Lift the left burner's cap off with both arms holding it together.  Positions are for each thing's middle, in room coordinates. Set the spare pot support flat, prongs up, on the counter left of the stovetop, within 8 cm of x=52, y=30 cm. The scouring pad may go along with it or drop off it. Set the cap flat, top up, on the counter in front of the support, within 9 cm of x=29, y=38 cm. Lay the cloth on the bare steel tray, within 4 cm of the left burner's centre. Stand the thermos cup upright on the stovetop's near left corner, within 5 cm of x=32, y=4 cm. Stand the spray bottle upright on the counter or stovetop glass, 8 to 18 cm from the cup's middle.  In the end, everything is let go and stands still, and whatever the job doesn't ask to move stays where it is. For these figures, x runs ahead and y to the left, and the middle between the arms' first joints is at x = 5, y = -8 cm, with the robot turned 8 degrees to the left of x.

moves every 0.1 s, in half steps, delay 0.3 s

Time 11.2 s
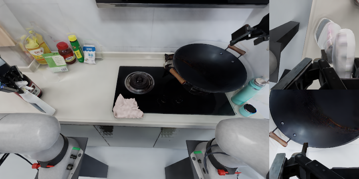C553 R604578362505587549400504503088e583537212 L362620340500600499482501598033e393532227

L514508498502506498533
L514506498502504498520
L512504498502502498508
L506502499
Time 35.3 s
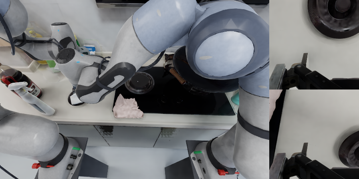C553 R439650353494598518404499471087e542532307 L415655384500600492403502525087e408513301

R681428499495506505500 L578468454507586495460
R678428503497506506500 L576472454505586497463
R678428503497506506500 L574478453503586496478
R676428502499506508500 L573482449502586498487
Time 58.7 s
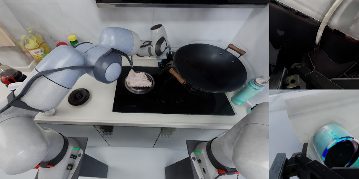C553 R672670330473594522406470515087e633528253 L564671425542591498582463544087e459579342

hold
hold
hold
hold
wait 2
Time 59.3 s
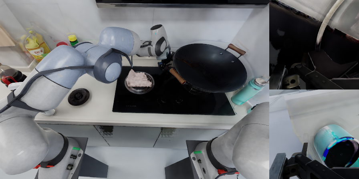C553 R673670330474594522406470515087e632528253 L564670425542591498582463544087e459578342

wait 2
L498500498502504500500
L497500495502510500500
R498500500500500500460 L497500495502510498460
R498500500500500500460 L499498496500508498460
R498500500500500500460 L498500498500506498460
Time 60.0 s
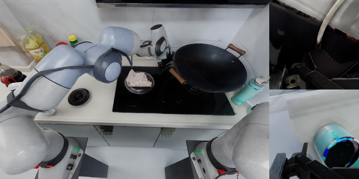C553 R673670330474594522406470515087e632528253 L563670425541591498582463543087e459578342

R498500500500500500460 L500498500500504498460
R498502500500500500460 L502498500502504498460
R498502500500500500460 L502498500502504498460
R500500500500500500460 L502498500500504498460
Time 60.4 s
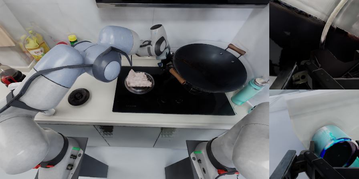C553 R673670330474594522406470515069e632528253 L563670424541591497583464542067e459577342

hold
R500502500
R500502500
R500500500
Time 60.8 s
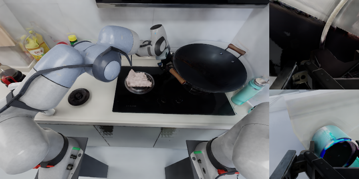C553 R673670330474594522406470515069e632528253 L563670424541591497584463541067e459577342

R502478498 L497490495500494498490
R505456495 L491480491500488498490
R512430490 L479478482500476498490
R519412483 L469476477500464498490
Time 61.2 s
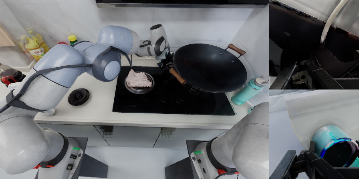C553 R673670330474594522406470515069e631527252 L563670424541591497584463540067e458576342

R517432483 L471476477498468500490
R521430481 L469478479500468500490
R525426482 L466478484500468500490
R529412482 L466480486502466500490
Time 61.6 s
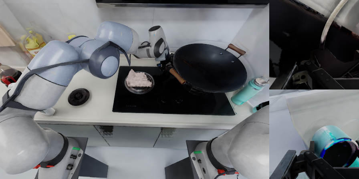C553 R674660328474594521406470516069e625524250 L560670422542591501579463548067e457570341

R528428488506496499490 L473482492502472500490
R524422490506496499490 L473480494502474500490
R517416493506496501490 L472478496502474500490
R513402496506496501490 L468480497504472501490
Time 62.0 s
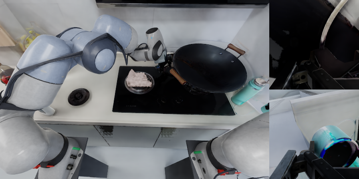C553 R676650324474595520406471517069e618521249 L556670420542591505573463558067e456562339

R514416502508498501490 L476478498504476501490
R511410506510498502490 L472470499504480501490
R505404507512500502490 L465464502504484499490
R501390508513500504490 L459458505504486499490
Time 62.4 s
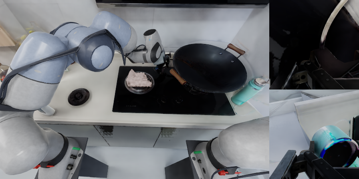C553 R678640321475595517405472516069e611519246 L552670418541591508568464564067e455558337

R502406511513502504490 L466460509504486499490
R502400511516502503490 L462456508504488499490
R501400508516502503490 L460454510505490497490
R499398508514500502490 L460454510505492497490
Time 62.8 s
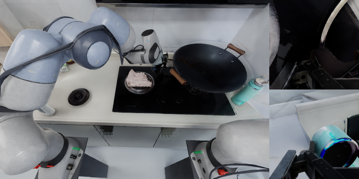C553 R678629319475596516405473516069e606518244 L547669417539592509566465566067e454553335

R499404506514500502490 L460454510505492497490
R501426508512500502490 L474460510505494495490
R501436508512500502490 L486466510505494495490
R499442508510500502490 L498472510505496495490
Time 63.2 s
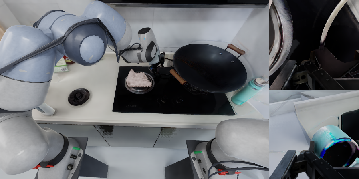C553 R678619319474595517405472516069e603519240 L541666417538592510565466568067e451549334

R499444506510500502490 L504476511505496495490
R501446506510500502490 L508476513507496495490
R501448506510500502490 L508476513507496495490
R501450506510500502490 L506478511505496495490
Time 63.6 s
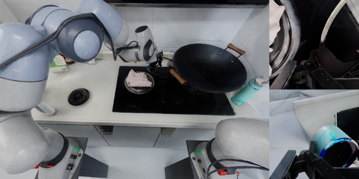C553 R678613318474595518406471516069e601520238 L538664416538592510565466568067e449546333

R499452508510500502490 L503484505
R499452508510500500490 L502492502
R499456508510500500490
R499462508510500502490
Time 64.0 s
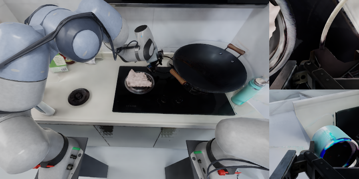C553 R678610318474595518406471516069e601520237 L539662418540591512563463568067e449545333

R499468508510500502490
R499470508510500502490
R499472508510500502490
R499472508510500502490
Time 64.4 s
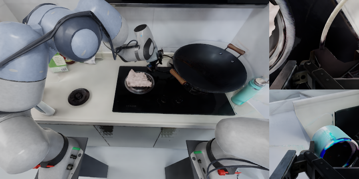C553 R678608318474595518405472516069e600520236 L539661418540591513563463568067e449545333

R499474508510500502490
R499480508508500501490
R496490510506500501490
R496498510
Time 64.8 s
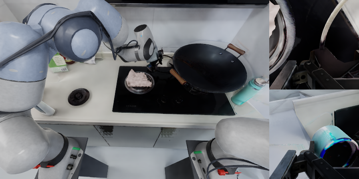C553 R678606318475595519405471515069e600521235 L539661418540591513563463568067e449545332

R497502508
R497506508
R497506506
R500506502
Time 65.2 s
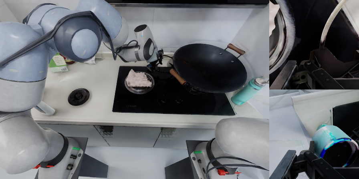C553 R678604318474594523405471515069e600522233 L539661418540591513563463568067e449545332

R500506500
R502506498
R502506498
R503506496
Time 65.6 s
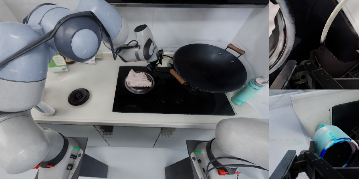C553 R678604319474594522406470514069e600522233 L539661418540591513563463568067e449545332

R503506496
R504504499
R504504499
R504502499
R504502501
R504502501
R504502501
hold
R504500501
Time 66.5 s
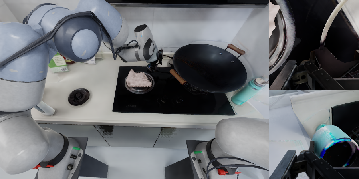C553 R678604319474594522406470515069e600522233 L539661418540591513563463568067e449545332

R504498501
R504498501
hold
hold
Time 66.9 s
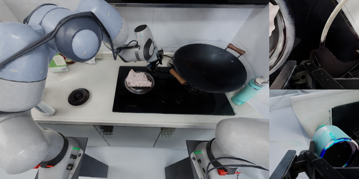C553 R678605319474594522406470515069e600522233 L539661418540591513563463568067e449545333

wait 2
R471500516500496500490 L483480493500494500490
R440502535 L466462486500486500490
R402504557500490500490 L428448472500472502490
R373508571500490500490 L392436454498458502490
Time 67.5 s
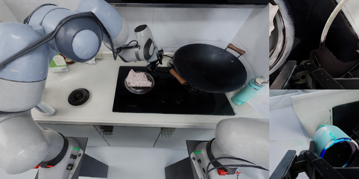C553 R678604319474594522406470515069e600522234 L539661418540591513562462569067e449544332

R360508575502490500490 L361442435498448502490
R354506574504492499490 L341450421496442501490
R353502571506492499490 L329462416495442503490
R353500569508492499490 L327472415495444503490
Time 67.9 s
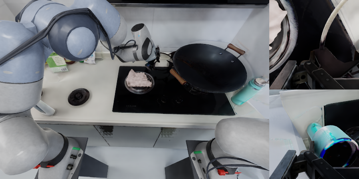C553 R664606330472594518405470509069e598521234 L531656419539590521550461577067e447539328

R353498569508492499490 L330476422496446501490
R353498571508492501490 L334478426496450499490
R351498571506490501490 L337480433496452497490
R349498569506490501490 L338480437496456497490
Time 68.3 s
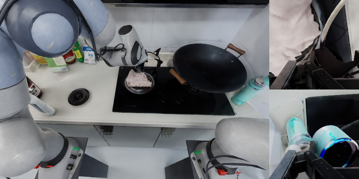C553 R644608341472595516404471504069e596521233 L508653413530590531528461588067e441528318

R346498560504490501490 L340482440496458497490
R344496552504490501490 L343482442496460497490
R342494537504488501490 L347482443497462495490
R341494529504488501490 L353484442499464496490
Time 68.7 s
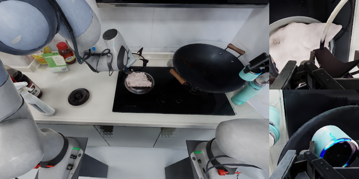C553 R623609353470594515405470498069e597521234 L485653409521591536507461592067e434521311

R339492516506488501490 L355484442499464496490
R339492508506488501490 L357486442499464496490
R338490498506486501490 L374500441497466493490
R337488492506486501490 L392514440497468493490
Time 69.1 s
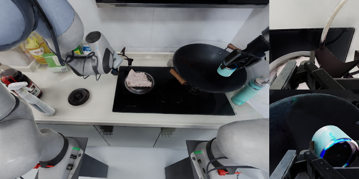C553 R600609360469594512405470491069e599520236 L461652407513591541488461591067e428517307

R362488490506490501490 L434528445497480493490
R387488488506492501490 L465534456497490493490
R409488489506494501490 L485536465497496491490
R417488489504494503490 L486538475499498492490
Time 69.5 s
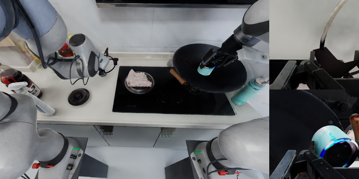C553 R577610361469594510406471483069e601520237 L441653403505591542472461588067e423515305

R394490491504492503490 L483552481
R370492491504490503490 L487570480
R349502492502488500490 L498572477
R343512493500486498490 L510568477
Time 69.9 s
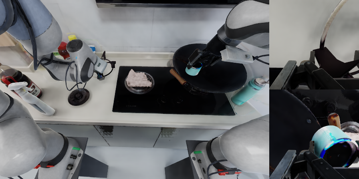C553 R564609361468594509407470479069e603519239 L439658402507590542470462587067e420517310

R345528493500486498490 L515554480
R349536496500486498490 L514542486
R353548494498486498490 L512524490
R355554495498488498490 L510512489e505506509
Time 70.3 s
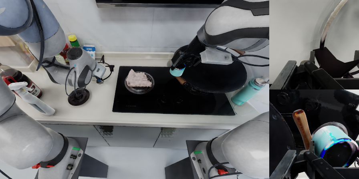C553 R541610359466594509409470471069e603517245 L437667400506591542470461587067e421520318

R360566491498488500490 L508504487e500500500
R364574490498488500490 L506500487
R368582487498488500490 L507500483498500498521
R371586485500486498490 L511502480498500498521
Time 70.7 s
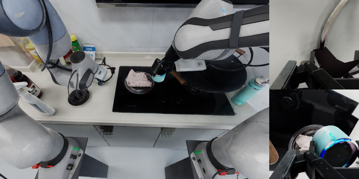C553 R520619357466594506411470465068e597513258 L437670401506591542470462587067e423523321

R369588485500486498490 L509502481498500498521
R369590485500484500490 L503504480496500497514
R366590486500482500490 L498508477
R368590489502482500490 L491508480
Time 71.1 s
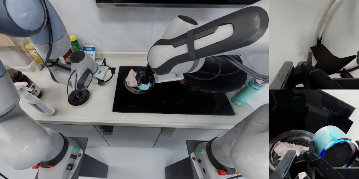C553 R503633353467594504413471461068e585510273 L439669401507590543470461587086e424523321

R378588492502484500490 L488480476
R390586492502484502490 L489452470
R419578497502488502490 L491418470491504503500
R445570501504492503490 L496392465483508505500
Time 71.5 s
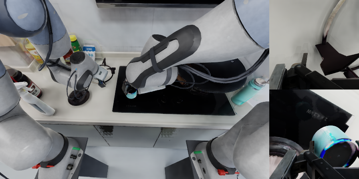C553 R486648350467594501415471455068e569513287 L439670399507591542469462587087e423522319

R465554504504494503490 L499380467475512506500
R473540504504494503490 L507376467469514505500
R477524504504496503490 L505382470467514505500
R481516507503496505490 L497388483467514505500
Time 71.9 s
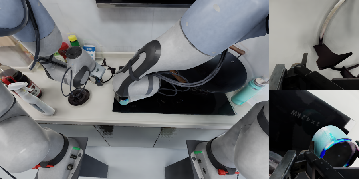C553 R478662349468595499417471453068e557519296 L436660397505593536472466590087e417516309

R483512507503496505490 L479382480475516506500
R485514506503496505490 L464378474481514505500
R485506506503496505490 L446374461485512504500
R485500504504494503490 L427370450489510502500
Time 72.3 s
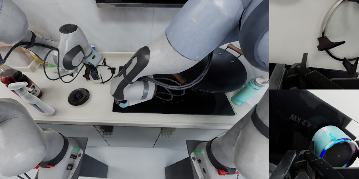C553 R477668349468595499417471453068e552522300 L435645392503598520476482595087e402511292

R490502500 L418366444492510501500
R490502500 L414366441492510499500
R490502500502494500519 L415366438494512499500
R490502500502496500519 L417368438494512501500
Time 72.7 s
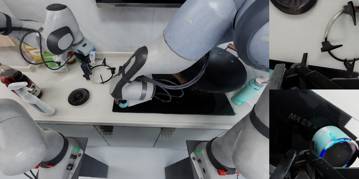C553 R476668349466594500417470453068e552523301 L426629386501599512479489597087e390512278

R492502501502496500519 L413376435493512503500
R494500501502496500516 L410382433493512503500
R495496503 L402396429495510503500
R497490504 L394406426495510503500
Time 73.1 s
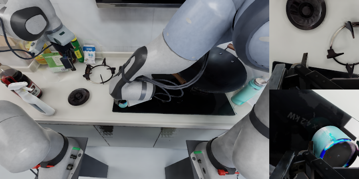C553 R476669349466594500418471452086e551523302 L412613376502600507481494598087e379518260

R508464503 L389422421498510502500
R518442501 L386432417498510502500
R538408500 L384446414500510500500
R560378494 L385456412500510500500
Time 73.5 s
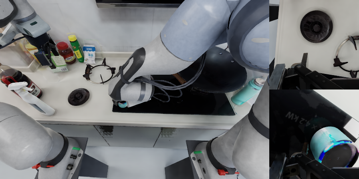C553 R475670350466594500418471451087e551523302 L396602366501600503482498598087e375525246

R596374485494502499500 L385464412500510498500
R625378480494504499500 L385470410500510498500
R648396477494504497500 L396496418500508500500
R657412479494504497500 L405520424500508500500
